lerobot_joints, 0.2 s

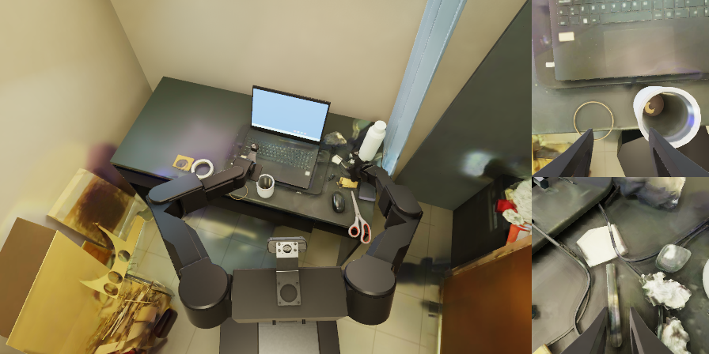R joints -55 35 81 -33 -69 25 16, 613 -349 15, 59 28 -76, 43 -90 0, 20. L joints 69 -29 -88 91 77 41 -58, 528 105 157, 35 -12 -93, -36 -93 -1, 48. Camera -118 44 1298, 48 0 -88, -2 -100 -1
{"right_j1.pos": -55.3, "right_j2.pos": 35.0, "right_j3.pos": 81.3, "right_j4.pos": -32.8, "right_j5.pos": -69.5, "right_j6.pos": 24.5, "right_j7.pos": 16.2, "right_grip.pos": 20, "left_j1.pos": 69.0, "left_j2.pos": -28.8, "left_j3.pos": -87.9, "left_j4.pos": 90.6, "left_j5.pos": 77.3, "left_j6.pos": 41.3, "left_j7.pos": -58.4, "left_grip.pos": 48}

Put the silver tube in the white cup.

{"right_j1.pos": -55.3, "right_j2.pos": 34.5, "right_j3.pos": 81.5, "right_j4.pos": -32.8, "right_j5.pos": -69.2, "right_j6.pos": 24.4, "right_j7.pos": 16.1, "right_grip.pos": 9, "left_j1.pos": 60.6, "left_j2.pos": -38.2, "left_j3.pos": -85.2, "left_j4.pos": 97.9, "left_j5.pos": 73.4, "left_j6.pos": 38.5, "left_j7.pos": -42.2, "left_grip.pos": 90}
